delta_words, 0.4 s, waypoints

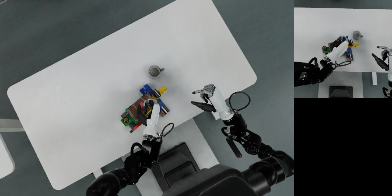R 190 1091 120, -97 -22 -10, 6 -60 80, 35, tips -67 130 180, -66 179 195, -65 125 143, -84 131 131, -103 137 120. L -22 1175 102, -52 66 54, 75 6 65, 14, tips 39 117 195, 42 166 209, 45 124 155, 66 127 146, 87 134 139. Camera 1395, 0 99 11, 100 0 0

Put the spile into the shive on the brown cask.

R right 0 open 5t500500500i500500500 L down 10 near 1 tipaway 0 close 14t500500500
